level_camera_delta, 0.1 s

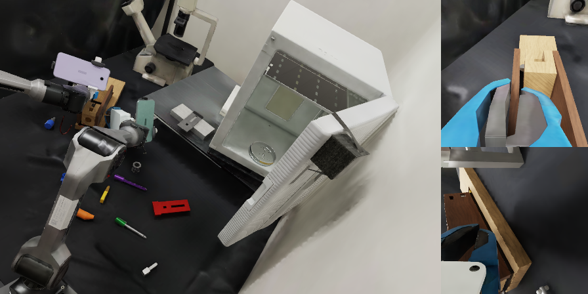R -126 809 873, -33 57 75, 24 82 -52, 0. L -219 775 939, -5 49 87, 100 2 5, 9. Camera 867, 26 66 71, 93 -37 0

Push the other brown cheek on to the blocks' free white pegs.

R500500500500500500500 L502501499500500500496
